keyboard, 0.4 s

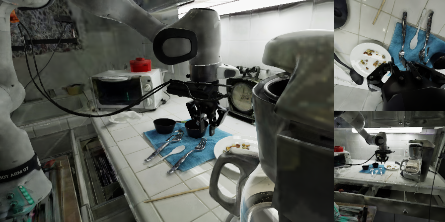R 106 290 553, 3 100 4, -73 0 68, 34. Camera 374, -3 36 93, 100 7 0

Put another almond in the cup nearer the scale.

> d31 f1 s35 i1 q1
